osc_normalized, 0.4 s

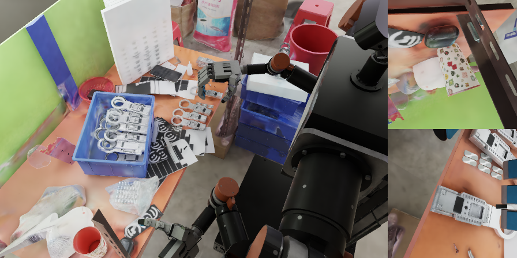R 462 -240 49, -3 16 -99, -100 6 4, 68, tips -100 -54 142, -119 -140 144, -90 -154 141, -63 -170 138. L 386 485 148, 94 2 -33, -13 95 -30, 144, tips -105 35 147, -157 205 127, -127 222 126, -95 234 127. Camera 128 617 1039, 28 -53 -80, -88 -47 0

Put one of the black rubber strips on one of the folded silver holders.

[0.001, -0.001, -0.033, 0.000, 0.000, 0.000, 0.02, 0.000, 0.000, 0.000, 0.000, 0.000, 0.000, 0.000, 0.000, 0.000, 0.000, 0.000, 0.000, 0.000, 0.000, 0.000, 0.000, 0.000, 0.000, -0.99, 0.000, 0.000, 0.000, 0.000, 0.000, 0.000, 0.000, 0.000, 0.000, 0.000, 0.000, 0.000]
